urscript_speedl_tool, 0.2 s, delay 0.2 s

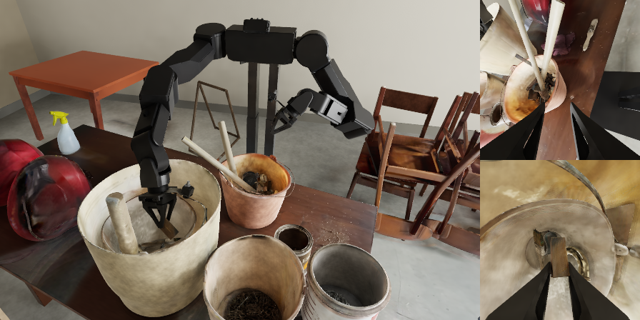R -217 622 600, 10 89 -44, -31 -39 -87, 27. L 122 542 981, -68 68 -27, 4 40 92, 40. Camera 798, 0 56 83, 100 0 0

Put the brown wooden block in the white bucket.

speedl(in_tool([-0.015, -0.023, 0.042, 0.00, -0.02, -0.01]), a=5) # right
rq_move(255) # right
speedl(in_tool([0.000, 0.000, 0.000, 0.00, 0.00, 0.00]), a=5) # left
rq_move(152) # left
